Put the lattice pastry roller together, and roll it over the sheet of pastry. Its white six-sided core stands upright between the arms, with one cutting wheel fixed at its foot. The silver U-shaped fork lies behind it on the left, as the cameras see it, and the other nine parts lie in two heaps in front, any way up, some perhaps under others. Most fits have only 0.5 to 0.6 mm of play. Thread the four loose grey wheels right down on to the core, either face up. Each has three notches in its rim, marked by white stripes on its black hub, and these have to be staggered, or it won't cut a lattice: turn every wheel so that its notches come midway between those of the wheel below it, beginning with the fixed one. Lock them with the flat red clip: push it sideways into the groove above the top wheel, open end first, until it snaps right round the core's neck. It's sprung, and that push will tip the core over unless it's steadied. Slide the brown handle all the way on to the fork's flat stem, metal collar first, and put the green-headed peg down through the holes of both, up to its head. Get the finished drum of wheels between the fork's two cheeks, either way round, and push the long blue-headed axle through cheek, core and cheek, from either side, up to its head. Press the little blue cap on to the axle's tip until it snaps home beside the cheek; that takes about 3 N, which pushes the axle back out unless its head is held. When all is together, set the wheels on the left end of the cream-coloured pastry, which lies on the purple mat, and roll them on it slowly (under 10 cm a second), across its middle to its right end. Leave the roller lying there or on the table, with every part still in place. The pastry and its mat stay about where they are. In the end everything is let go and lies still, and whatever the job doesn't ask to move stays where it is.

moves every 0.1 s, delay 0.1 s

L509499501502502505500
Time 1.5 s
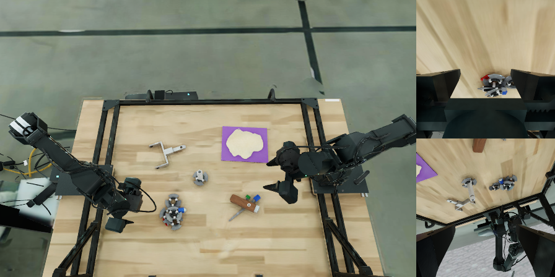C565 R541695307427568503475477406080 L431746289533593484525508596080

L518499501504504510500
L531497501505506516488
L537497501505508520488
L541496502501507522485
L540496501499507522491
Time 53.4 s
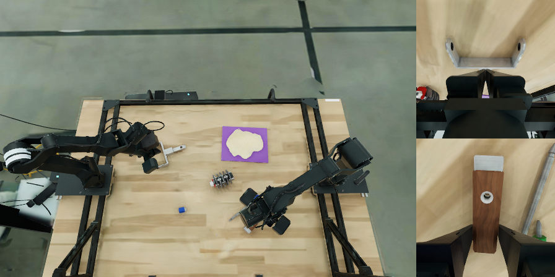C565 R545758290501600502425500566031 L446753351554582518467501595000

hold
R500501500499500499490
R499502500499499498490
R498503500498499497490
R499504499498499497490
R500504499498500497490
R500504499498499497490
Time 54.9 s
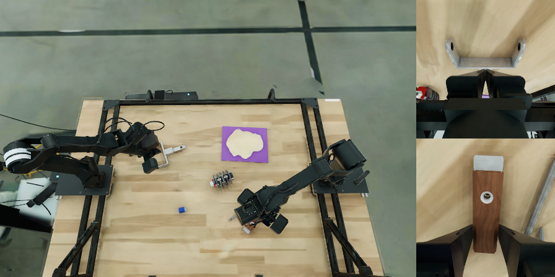C565 R545760289507600498424506565031 L446753351554582518467501595000

R500493501500500500514
R499485501
R499478501495501505500
R500476501490501509500
R501481501483502517500
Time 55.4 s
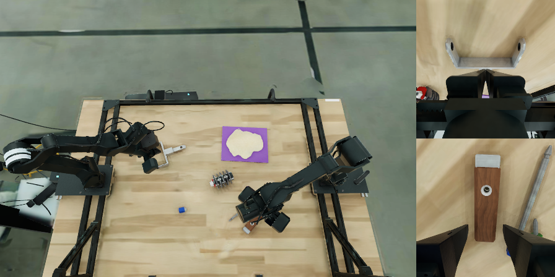C565 R545754290503600494424506565045 L446753351554582518467501595000

R502486501478502524500
R502493502480501524500
R502498502484500521500
R501506501492500511500
R500511500497500503500
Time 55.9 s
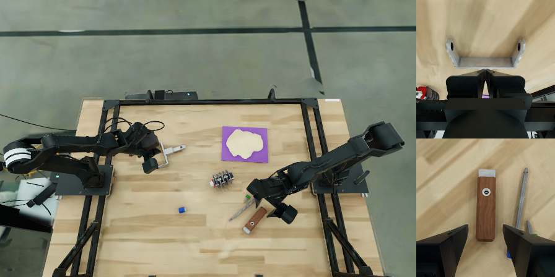C565 R545749290470589465424500566045 L446753351554582518467501595000

R500508500
R500504500
hold
hold
hold
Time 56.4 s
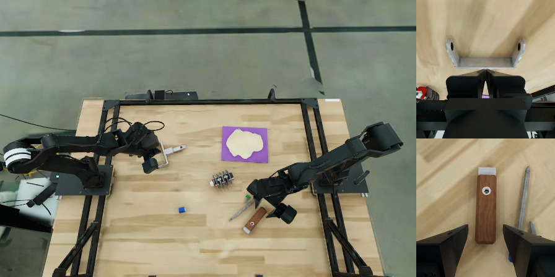C565 R545752290470588464424501565045 L446753351554582518467501595000

hold
R499504500500500501500 L500504500
R498508498500499502500 L500509500501499501500
R497512497 L502514500
R497514497 L504515501
R498512498 L503512501
R499510498 L502509501
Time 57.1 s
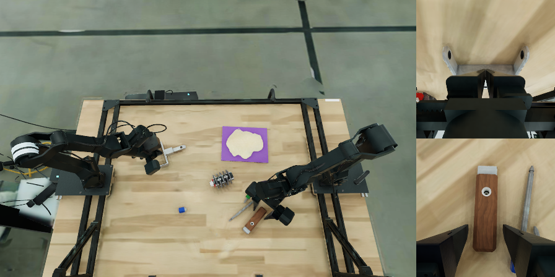C565 R544757289468587463424499565045 L447758351553582519467499594000

R499505499 L501506501
L500503500
R500501501501500500460
R500500500500500500460
R500500500500500500468
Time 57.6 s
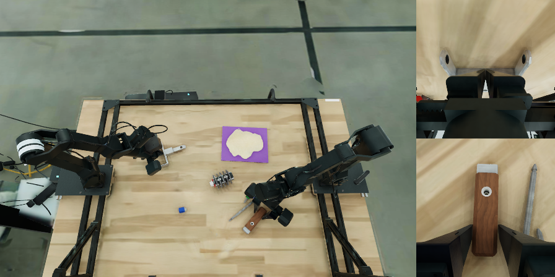C565 R544759289468588464424499565032 L447760351553583519467499594000

R500500500500500500471
R500500500500500500471
R500500500500500500471
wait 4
R500494501
R499487503
R489478520501503500490
R480473536501507500490
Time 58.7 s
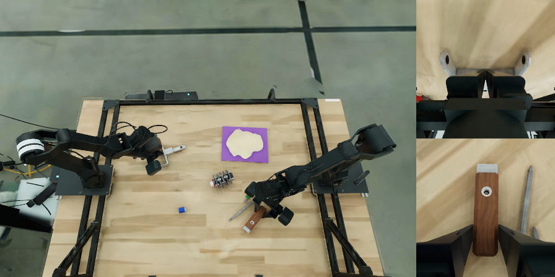C565 R543756291468588464424499566030 L447760351553583519467499594000

R475470545500508500490
R475471546500508500490
R474470546501507501490
R474471546501507500490
R474474546500507500490
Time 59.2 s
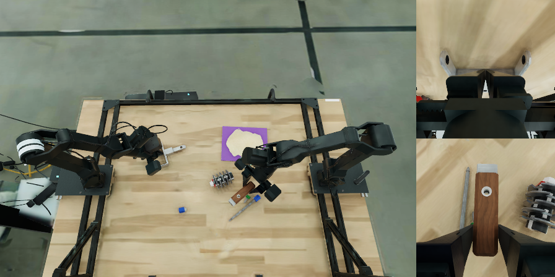C565 R530741312464588470434499575030 L447760351553583519467499594000

R475477546500507500490
R475487546500508500490
R474496546500508500490
R474510546500508500490
R474518546500507501490
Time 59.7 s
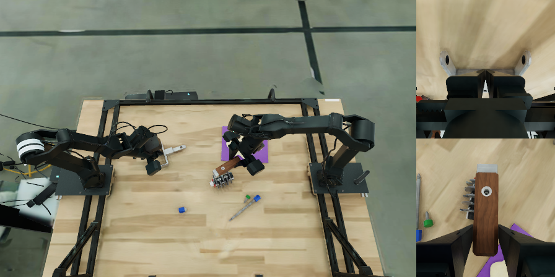C565 R517735335461588475445500584030 L447760351553583519467499594000

R474526546500507501490
R474527546500508501490
R473527546500508501490
R473527546500508501490
R474527543500508500490
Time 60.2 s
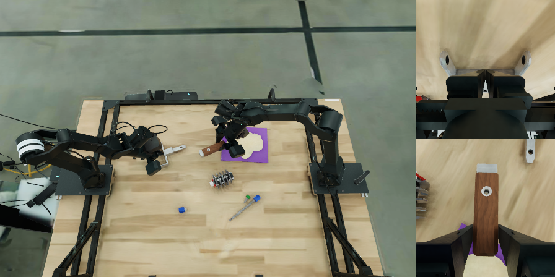C565 R504749358457588480457499590030 L447760351553583519467499594000

R475526540500507500490
R478517523500504501490
R482511508
R490505500
R497501500
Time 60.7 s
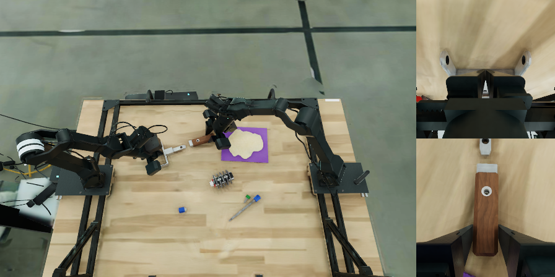C565 R494758370455588483464499593030 L447760351553583519467499594000

hold
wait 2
R496500499499499499490
R493500499498498499490
R490499498
R491500497
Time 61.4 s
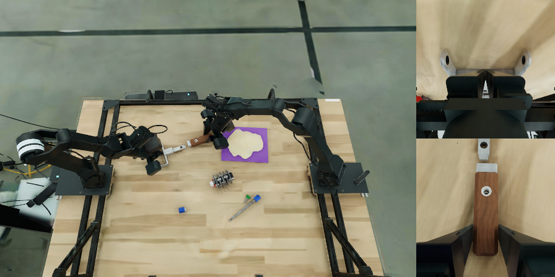C565 R492758371456588482463501593030 L447760351553583519467499594000

R491500496
R491500496
R491499496
R491499496
R491499497
